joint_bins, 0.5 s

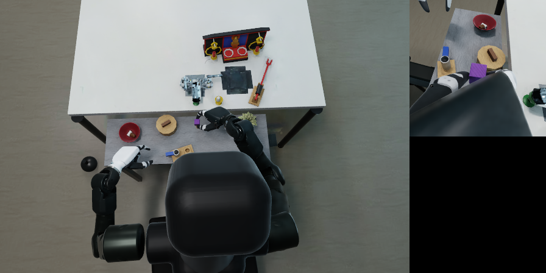R joints -36 -15 20 -12 -40 22 59, 434 -7 111, 2 80 -60, 99 6 12, 20, tips -32 64 206, -24 102 200, -28 70 135, -50 80 129, -71 91 124. L joints 0 26 9 -31 33 8 -58, 320 197 66, 21 -73 -64, 98 20 10, 43, tips 10 51 215, 6 113 210, 19 64 148, 41 72 143, 64 83 142. Camera 33 -11 1188, 30 -2 -95, -6 -100 0

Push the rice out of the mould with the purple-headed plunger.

150 146 137 121 109 115 127 0 128 128 128 128 128 128 128 128 128 128 128 128 128 128 128 129 135 123 128 124 132 135 132 128 128 128 128 128 128 128 128 128 128 128 128 128 128 128
